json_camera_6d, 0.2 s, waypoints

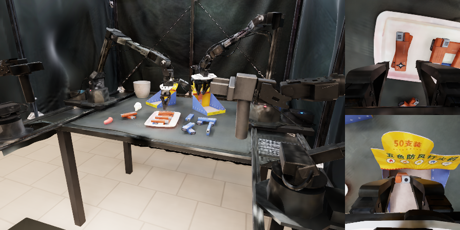R 165 -128 1180, -15 79 59, 90 -14 42, 25. L -39 -45 1059, 0 95 31, -2 31 -95, 45. Camera 350, 0 -95 -32
{"right": {"position": [0.165, -0.128, 1.180], "rotation": [-0.417, -0.591, 0.691, 0.897, -0.142, 0.419], "gripper": 0.025}, "left": {"position": [-0.039, -0.045, 1.059], "rotation": [1.000, 0.006, -0.021, -0.021, 0.314, -0.949], "gripper": 0.045}}

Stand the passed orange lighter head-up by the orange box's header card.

{"right": {"position": [0.168, -0.126, 1.179], "rotation": [-0.418, -0.587, 0.694, 0.897, -0.145, 0.417], "gripper": 0.000}, "left": {"position": [-0.040, -0.048, 1.059], "rotation": [1.000, -0.005, -0.021, -0.018, 0.311, -0.950], "gripper": 0.046}}
